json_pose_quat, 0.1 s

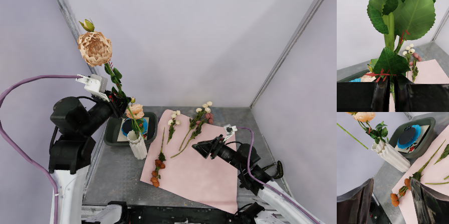R 259 -56 290, 64 77 -3, 55 -49 -68, 59. L 320 226 516, 90 -44 0, -43 -89 11, 2. Camera -48 55 884, 64 4 -77, 3 -100 -2
{"right": {"position": [0.259, -0.056, 0.290], "rotation": [0.505, -0.718, -0.048, -0.477], "gripper": 0.059}, "left": {"position": [0.320, 0.226, 0.516], "rotation": [0.195, 0.697, -0.122, 0.679], "gripper": 0.002}}

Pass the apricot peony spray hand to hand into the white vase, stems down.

{"right": {"position": [0.273, -0.051, 0.274], "rotation": [0.460, -0.764, 0.021, -0.452], "gripper": 0.060}, "left": {"position": [0.331, 0.266, 0.513], "rotation": [0.158, 0.697, -0.051, 0.698], "gripper": 0.000}}
